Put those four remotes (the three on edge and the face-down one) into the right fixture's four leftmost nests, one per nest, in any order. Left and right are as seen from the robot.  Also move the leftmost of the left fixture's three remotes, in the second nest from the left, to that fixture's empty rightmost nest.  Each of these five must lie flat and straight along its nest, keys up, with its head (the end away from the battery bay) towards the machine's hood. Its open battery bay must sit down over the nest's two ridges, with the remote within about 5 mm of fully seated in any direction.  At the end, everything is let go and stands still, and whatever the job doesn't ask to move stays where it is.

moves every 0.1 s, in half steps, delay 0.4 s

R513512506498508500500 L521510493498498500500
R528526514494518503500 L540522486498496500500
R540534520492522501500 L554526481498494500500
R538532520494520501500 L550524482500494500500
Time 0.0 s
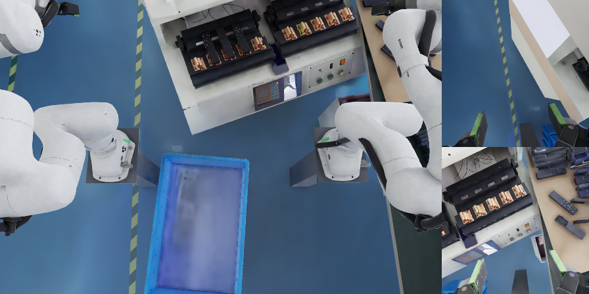C576 R629720419496588547600503503087e620676269 L366718415502588548600497500087e384676266

R533526517494520501500 L548524484498494500500
R533528517494520501500 L552526484498494500500
R535528519494520499500 L552526484498494500500
R536528521494520501500 L550524482498494500500
R535528517494520501500 L550524482496494501500
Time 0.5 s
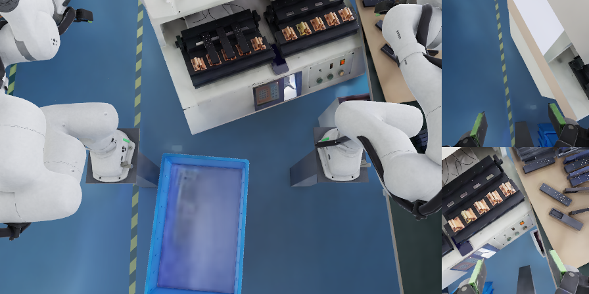C576 R637727422501591542599506485087e616669277 L378724411500589546600498505087e385680262

R533528519494520501500 L550524482498494500500
R533528519494520501500 L550526484498494498500
R535528519494520501500 L550526482498494498500
R537528518494520501500 L550526484498494500500
R535528519494520501500 L550524484498494500500
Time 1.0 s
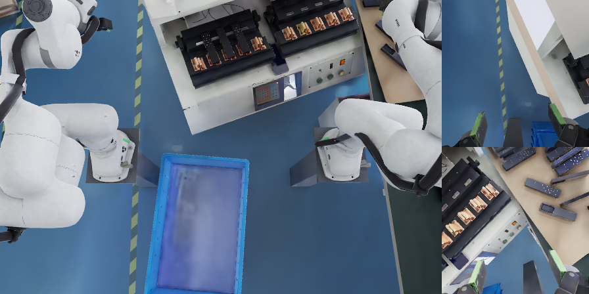C576 R645735426506593537595506468087e613662286 L389729407497590544599498510087e385684259

R533528519494518501500 L550526486498494500500
R535528519494518501500 L550526486498494500500
R535528519494520501500 L553528490498494500500
R535528519494520501500 L551526492498496500500
R533528519494520501500 L550526496498496500500
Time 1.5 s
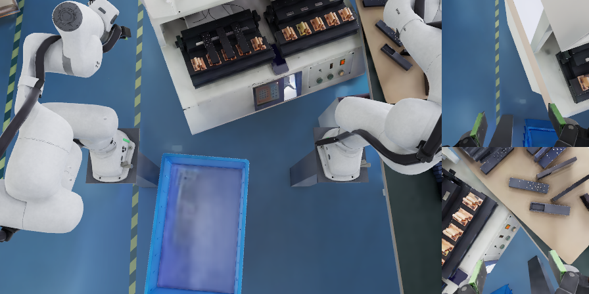C576 R653743430510595529587506451087e612655300 L402736403495591542599498515087e383685258

R533528519494520501500 L552526496498494500500e517478516
R535530519494520503500 L552528498498494498500e523476519
R535530519496520503500 L553528500498496500500
R535528519496520503500 L551526504498496500500
R533528519496518503500 L553528504498494500500
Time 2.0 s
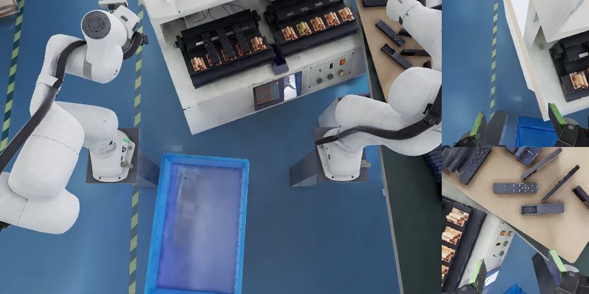C576 R662750434513597522576504435087e614650314 L415743400493592539598499520087e383682260

R533528519496518503500 L550526508
R535530519496520503500 L550528510498496500500
R535530519496520503500 L551528512
R535528519496520503500 L551528512498496500500
R535528519496520503500 L549526515500494500500
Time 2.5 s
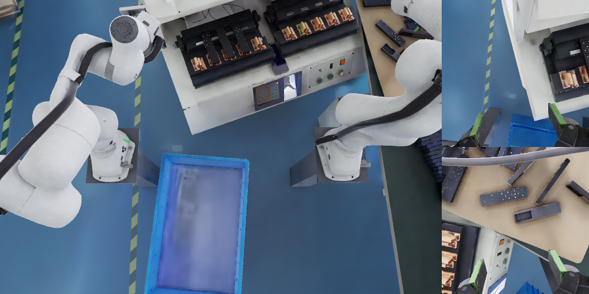C576 R671759438513598515563504422087e618648328 L428750400491592537597500524087e388675266

R533528519496518503500 L549528515
R533528519498518502500 L549528518498496498500
R535530519499520504500 L548528521
R535530519499520504487 L548526525498498500492e548482549
R534530521499520504487 L548528525500496502492e548488547
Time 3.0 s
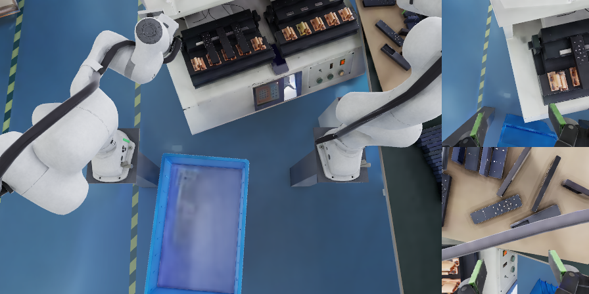C576 R680767442512599510547503412087e624649341 L441758403490593536596500528087e396668276

R533528519499520504476 L546528525500496500486
R533528517499518504485 L547528527500498500493
R535528519499518504473 L545528529500498500486
R533530519497520505481 L547526529500498500493
R533530519497520505476 L545526527500498500486
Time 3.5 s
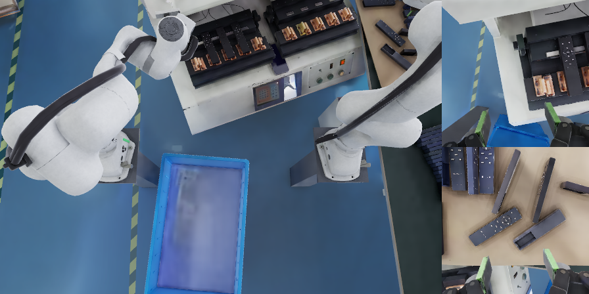C576 R688775447510599506529503404074e630652353 L453765408489593534595500530078e406663288

R533528519499520504485 L543528528500498500493
R533528519501520506487 L545528529500498500492
R533530517499518506494 L547528529498496500500
R533530519499518504500 L547528529
R532530521499520504500 L547528527
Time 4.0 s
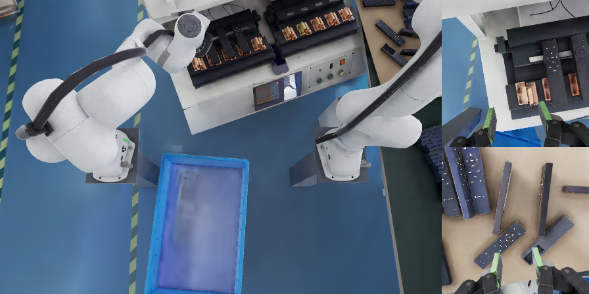C576 R698783451507600503509502400039e637658364 L465773415489593534595500532058e416661303

R518516511498512502500 L527516516
R520512509498510502500 L523514515
R518512509501512504500 L527516514500498498500
R522520513499512504500 L531518519
R513514508 L516510514
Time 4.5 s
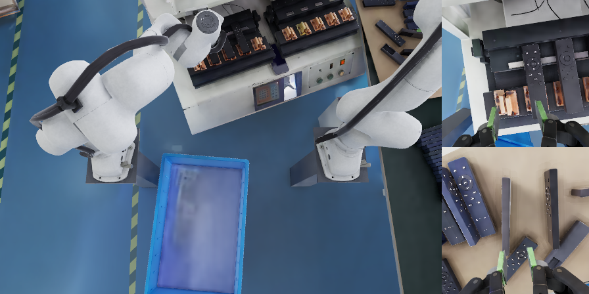C576 R706791455503600501493501400033e643664372 L475779422488594533594500534055e426663313

R507506509500504500500 L513508506
R507504505500506502500 L513508506
R511508504500506502500 L516510510
R511510506500506502500 L513508508500498500500
R509508507 L513508506
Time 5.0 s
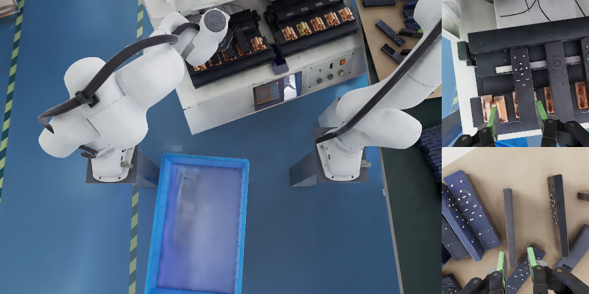C576 R709794457501600500485500401033e646668376 L480782425488594533594500535055e430666316

R509506505498504502500 L513508508
R511506504498506502500 L513508508
R507504505 L509506505
R501502504 L504502501
hold
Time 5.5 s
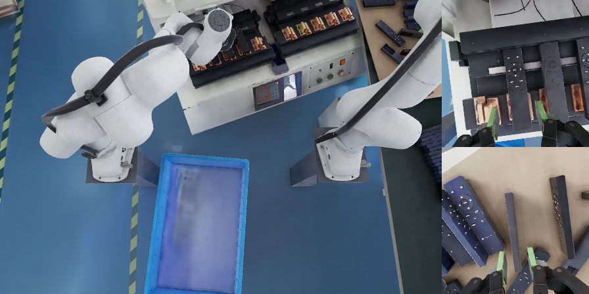C576 R712796458500600500480500402033e647670378 L483784427488594532594499535055e433668317

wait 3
R496520499 L493514509
R493540497500498500500 L489526518
R496556501 L489538520
R500554502 L496540513
R502532502502500500493 L501540504
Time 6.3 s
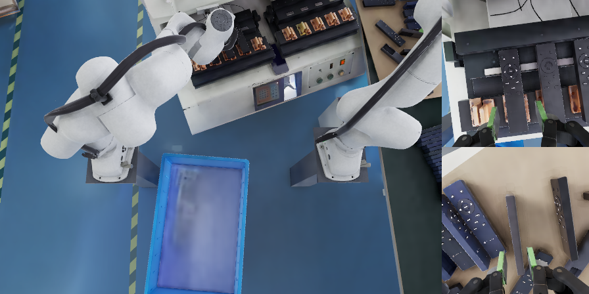C576 R712797458499600500478499402033e648672379 L484785427488594532594500535055e435670319

R502516502502500500493 L503542504
R500504502500500500468 L502528502500498500492
R500504502500498500474 L502516502500498500492
R500504502500498500476 L504504499500500498460
R500502502500500500485 L502504500500500498460
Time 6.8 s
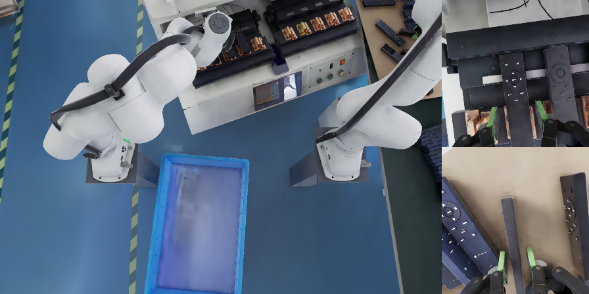C576 R711808458500600500479500402026e650675382 L482795430488594532593500536055e439673322

R500500500500500500485 L500502500500500500460
R500498500500500500485 L500502500500500500464
R500468500 L500500498500500500465
R500438500 L500498498500500500465
R500438498
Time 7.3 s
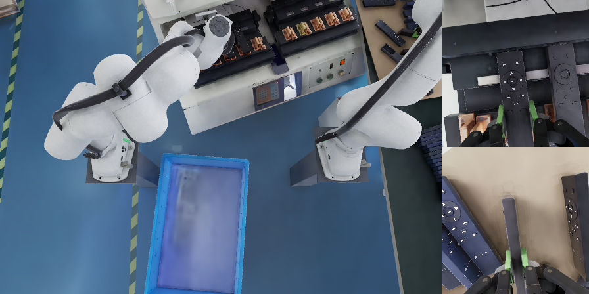C576 R711808458500600500479500402015e650675382 L482797431488594532593500536035e441675323

R499440496 L506460501
R499438496 L512422502
R500448498 L531430505
R499476496 L542472510
R502512498 L549506518
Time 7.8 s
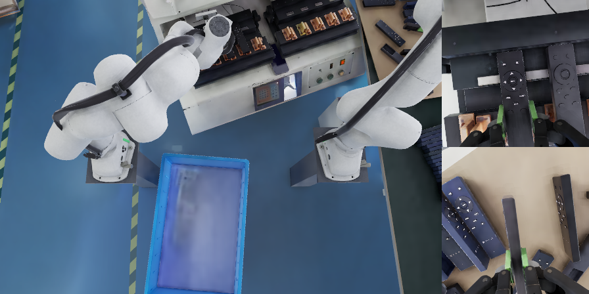C576 R711798459499600500479500402015e648671379 L483797431488594532593500536035e441675323

R502510500 L553506518
R502494500 L555498516
R500496498 L551498518
R500504498 L551502518
L553502516
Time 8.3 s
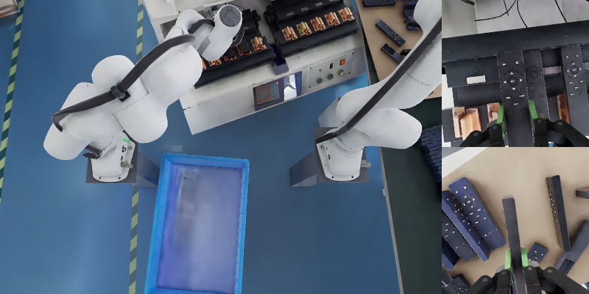C576 R711791458499600500479500402015e646668377 L492787433488594532593500536035e441675322

L555500516
L555500518
L553500518
L553500518
L555500516
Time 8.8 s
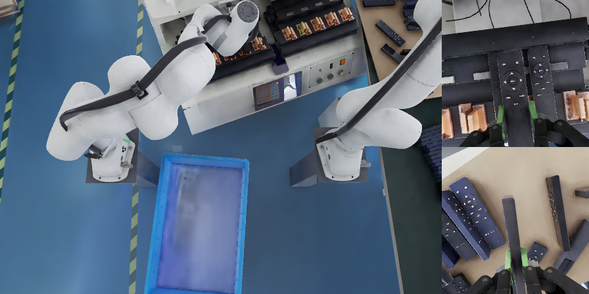C576 R711791458499600500479500402015e646668376 L506787437488594532593500536035e447683327

L555500518
L549504517
L541506516
L532506511
L519502505
